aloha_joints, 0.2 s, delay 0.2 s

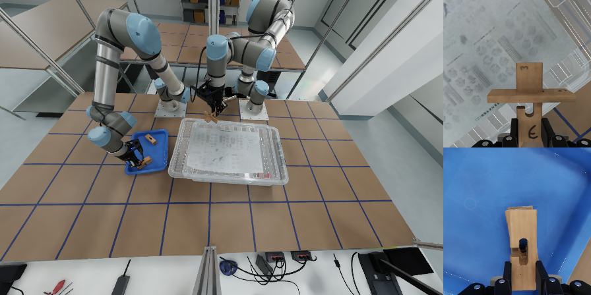R joints 66 -69 110 -131 -90 -147, 553 -470 53, -1 1 -100, 83 55 0, 29. L joints -120 -90 -95 -85 90 11, 362 15 318, 0 0 -100, -66 -75 0, 28. Camera 870 7 819, -49 7 -87, 2 100 6
[-2.091, -1.569, -1.655, -1.484, 1.576, 0.193, 0.32, 1.159, -1.202, 1.925, -2.293, -1.565, -2.565, 0.33]

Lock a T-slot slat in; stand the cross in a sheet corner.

[-2.082, -1.572, -1.652, -1.485, 1.577, 0.378, 0.00, 1.164, -1.258, 1.889, -2.197, -1.563, -2.564, 0.00]
